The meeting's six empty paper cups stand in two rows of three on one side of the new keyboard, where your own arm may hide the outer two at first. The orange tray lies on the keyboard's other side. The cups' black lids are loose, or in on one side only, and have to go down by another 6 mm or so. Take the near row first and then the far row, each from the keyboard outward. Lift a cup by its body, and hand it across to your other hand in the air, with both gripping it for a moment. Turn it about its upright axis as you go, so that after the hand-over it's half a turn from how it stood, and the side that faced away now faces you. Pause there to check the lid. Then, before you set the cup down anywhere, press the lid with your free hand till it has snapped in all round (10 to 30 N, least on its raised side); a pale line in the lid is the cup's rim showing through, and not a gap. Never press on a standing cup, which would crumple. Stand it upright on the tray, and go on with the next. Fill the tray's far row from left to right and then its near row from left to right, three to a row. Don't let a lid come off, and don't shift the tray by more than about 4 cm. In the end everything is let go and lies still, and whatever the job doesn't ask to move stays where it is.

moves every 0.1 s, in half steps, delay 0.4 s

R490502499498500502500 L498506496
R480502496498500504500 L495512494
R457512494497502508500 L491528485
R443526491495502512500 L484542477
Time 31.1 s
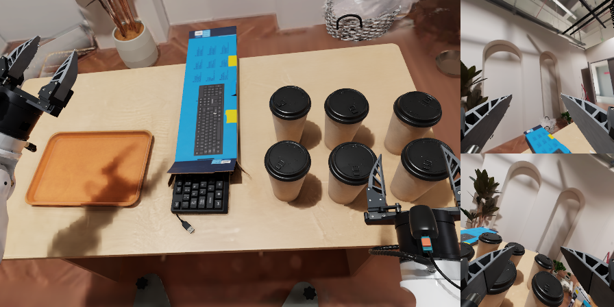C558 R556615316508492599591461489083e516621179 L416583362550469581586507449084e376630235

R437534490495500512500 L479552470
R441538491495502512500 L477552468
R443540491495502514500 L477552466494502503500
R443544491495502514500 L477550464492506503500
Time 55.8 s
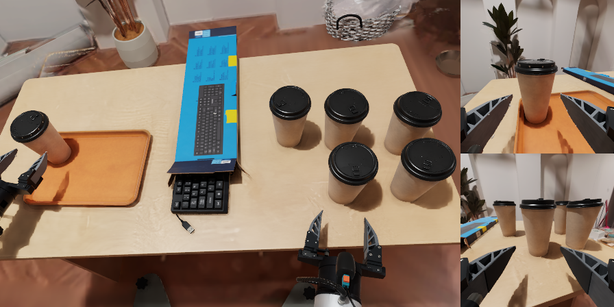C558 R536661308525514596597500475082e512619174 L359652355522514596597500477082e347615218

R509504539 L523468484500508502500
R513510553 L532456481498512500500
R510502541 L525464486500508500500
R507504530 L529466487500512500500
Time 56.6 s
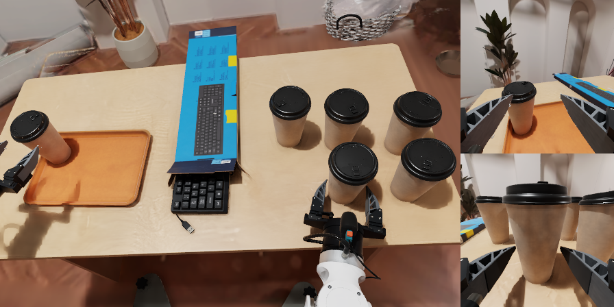C558 R542663326525514596597500475082e515626190 L368634348529514595596499471082e342608210

R501502510 L529466491500514500500
R500500504500500500480 L527474492500514500500
R500500500500500500480 L541472486498520500500
R498498500500500500489 L545468488500520502500
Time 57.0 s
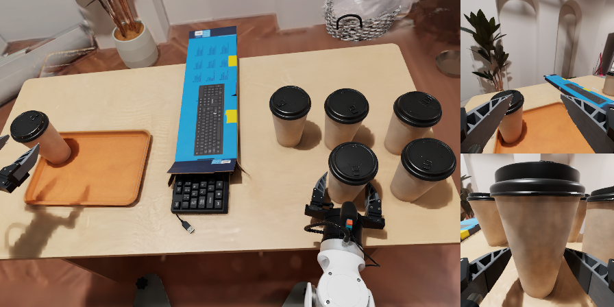C558 R543664331525514596597500475082e516628195 L376626346540514591592500460082e340605210

R498496500500500500494 L543476486500520500500e495496510
R496474500500498500494 L543484486500522500500
R492452499500494500494 L541486490502520500500
R486434499502488498504 L537494491502516500500
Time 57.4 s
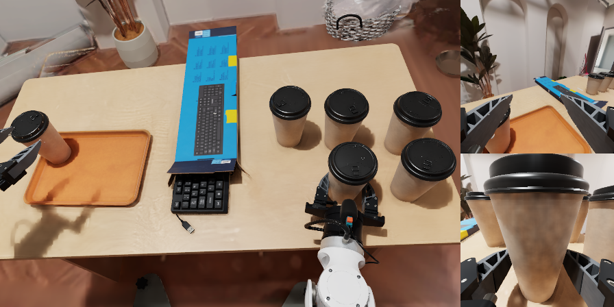C558 R543664332525514596597500475069e516628196 L383620344551514585586500449082e337602211

R478430498502482498500 L531498491500514500500
R476426498502478500500 L530500493500514500500
R486452497502486500500 L518498496500508500500
R482454498502488498500e507492489 L518500496500508500500
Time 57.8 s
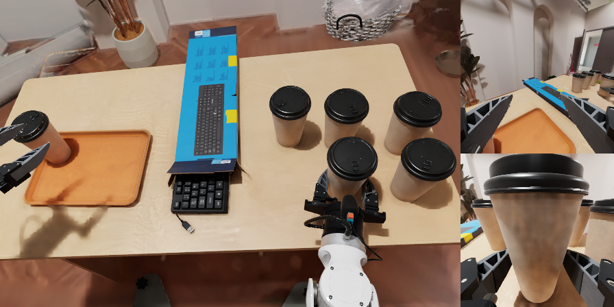C558 R541658332522515597598500478069e518627194 L392617341562514577578500437082e336600214

R466448497500482500500e511490487 L526500494500512500500
R464430497502480500500 L527498492500514500500
R476454498502486498500 L518498494500510500500
R470458499502484498500 L520498496500510500500
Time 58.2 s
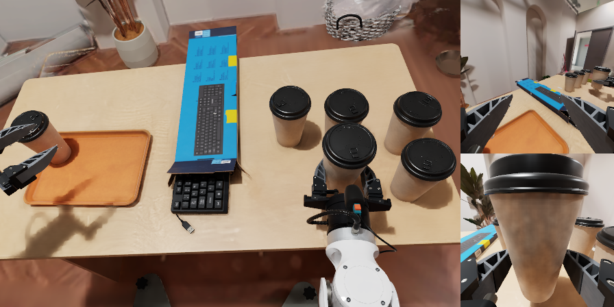C558 R537647332509514599600500491069e523623190 L397617339568514572572500431082e335600216

R455454496500476500500 L528500494500514500500
R453446496502476500500 L529498491500514500500
R449458494502474500500 L533498491502516500500
R439466495500468500500 L541498488502520500500
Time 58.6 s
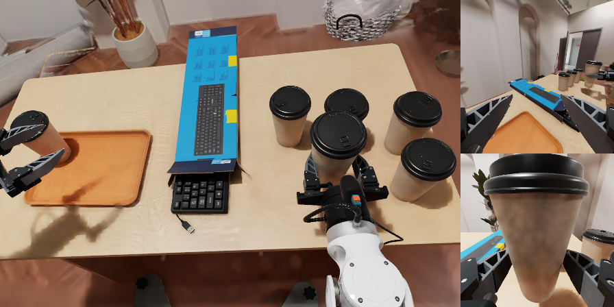C558 R530637332497514599600500503069e527621189 L401617338574514566567500425082e335600219

R435482496500466498500 L543500488500520502500
R433488496502464498500 L543498490500520502500
R431500494500464500500 L543498488500522500500
R433500496500464500500 L545498488500520500500
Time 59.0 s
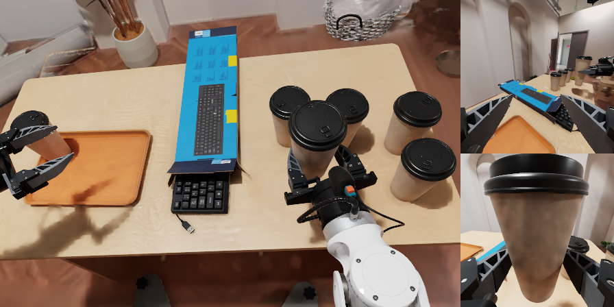C558 R518628331477514596597501523069e532618189 L408617336581514557558500418082e335600223

R433500496500464500500 L545500490500520500500
R433498496502466500500 L545498488502522500500
R431500496502466500500 L543498490502520500500
R431500496500464500500 L545498490500520500500
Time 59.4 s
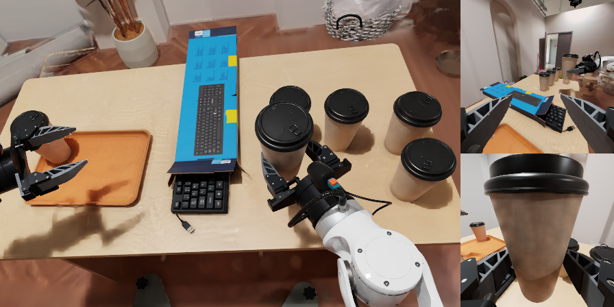C558 R504626329452514587588500548069e538615194 L417617333589514544544500410082e336601229

R433498496500464500500 L545498488500522500500
R433498496500464500500 L545496488500524500500
R433500496500464500500 L543496490500524500500
R433500496502464500500 L539496492502524500500
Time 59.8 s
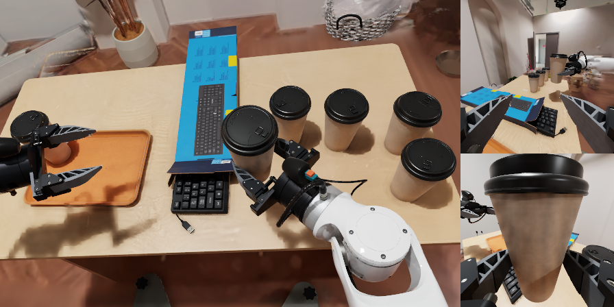C558 R489626328431514571572500569069e542614204 L426617330594514530530500405082e339604236

R431498496502464500500 L534498493502524500500
R432498498500466500500 L530496493500524500500
R434498498500466500500 L524496496500520500500
R439500495500470500500 L518498498500516500500
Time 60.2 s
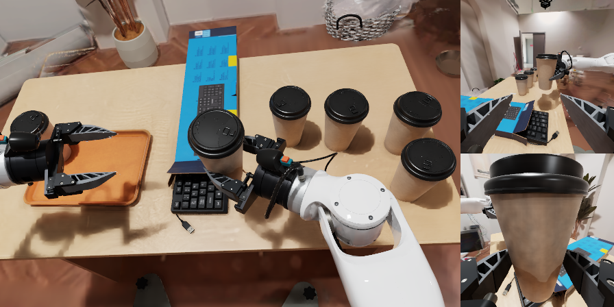C558 R475626327414514550550500586069e543615216 L435617327598514513513500401082e344607244

R458498500500480500500 L512500499500512500500
R466500499500484500500 L508498501502506500500
R468500499500486500500 L504498502
R470498499500488502500 L504500500500504500500
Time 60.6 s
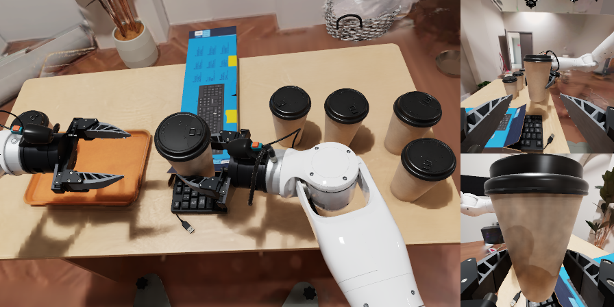C558 R461626325405514527527500596069e539616230 L440617325599514498498499400082e348608252

R478498498502490500500
R482500498502492500500 Le493488507
R484498497500494500500 L502500498e491486507
R488500499
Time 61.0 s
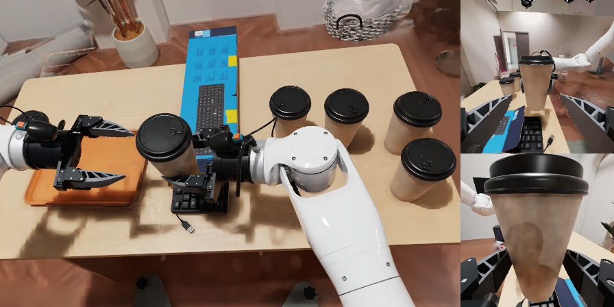C558 R454626325402514515515500599069e535616238 L441616325599514494494500400082e350608255

R488500499500496500500
R486500499
R484498499
R490500499
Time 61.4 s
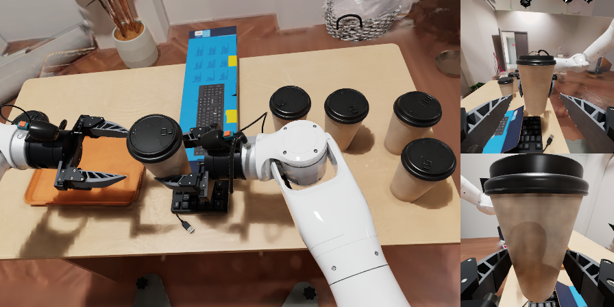C558 R451626325402514510511500599069e533616241 L442617325599514493493500400082e350606256

R496498498
hold
hold
L514500499
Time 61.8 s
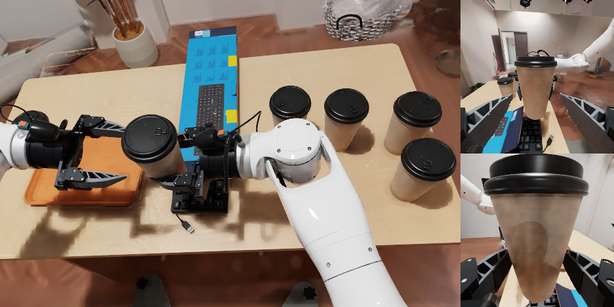C558 R448627325401514509509500600069e532617243 L442617325599514492492500400082e350606256

L528502500
L550504496
L564506494
L564506492
L556506493
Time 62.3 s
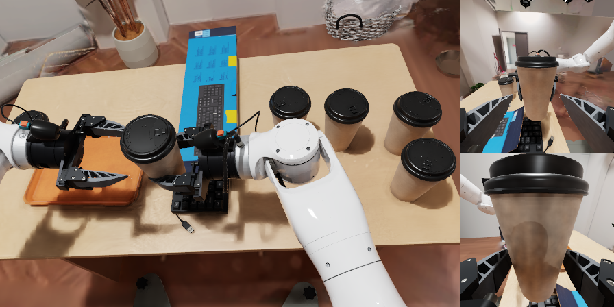C558 R448626324401514509509500600069e532617243 L443617325599514493493500400082e350606256

L538504495
L524502494
L512502499500502500485
Re507494505 L506502499500502500485
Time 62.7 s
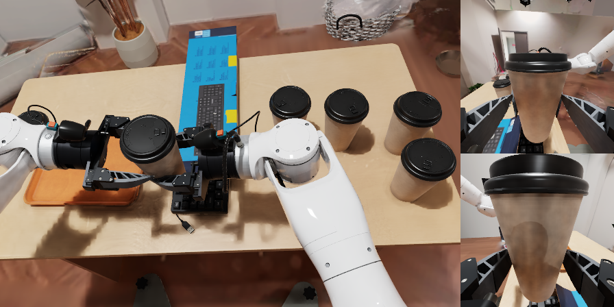C558 R448626324401514509509500600069e532617243 L455618324599514493493500400082e355609258

Re507494505 L502500500500500500492
L500500500500500500493
L500502500500500500493
hold
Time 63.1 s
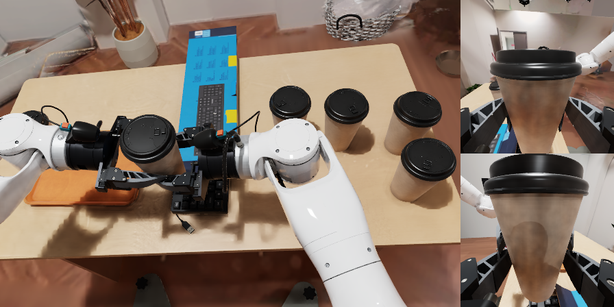C558 R448626325401514509509500600069e532617243 L459618323599514492492500400075e357610260

hold
hold
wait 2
R500500498500498502515
R500500498500498502515
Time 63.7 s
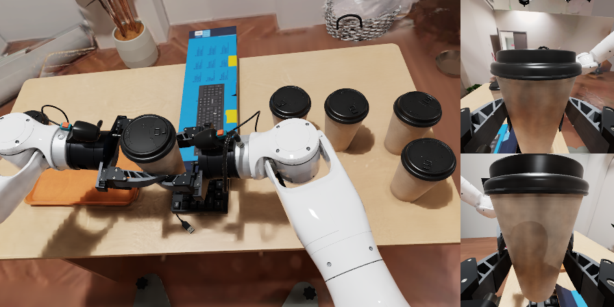C558 R448626325401515509509500600069e533616243 L459618324599514492492500400075e357610260

R516500501500500500509
R534502501
R556502501 L500498500500490500490
R568504500 L500498502500480500490
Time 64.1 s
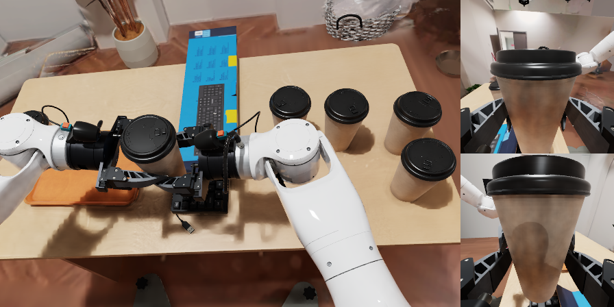C558 R448626324401514508508500600077e533616243 L459618323599514492492500400075e357610260

R570490500 L496502498500472500490
R564476500e537470491 L494502499500468500490
R540452500e536468495 L492504499498470500490
R518438500 L492504501498472500490
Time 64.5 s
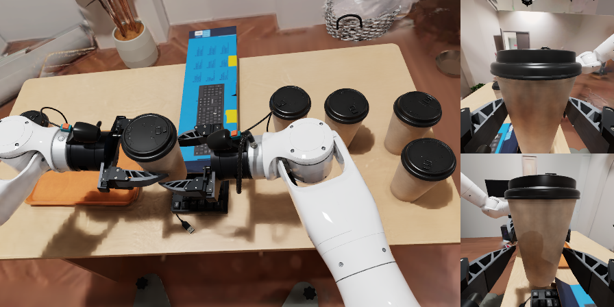C558 R457626323401514507507500600082e537614241 L459618325599514500500500400075e355611256

R506448501 L494502499500480500490
R506446503502506496500 L492502499500480500490
R504434504501508494500 L487504507500474500490
R504438502504506496500 L490506503498480500490
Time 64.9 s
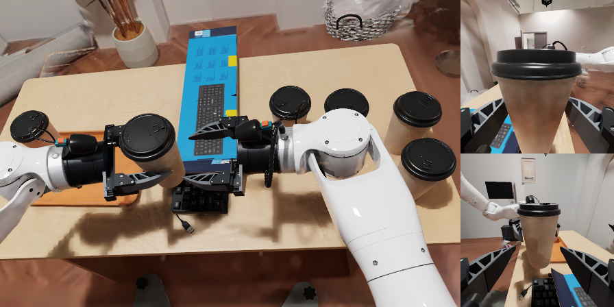C558 R465617322401514507508501600082e543609240 L458619326596514523524500403075e351613246

R504468504 L496504498498492500490
R504490502
R502472504499510492460e519480492 L491502509500482500490
R503446506499520486460e529470485 L483504516500466500490
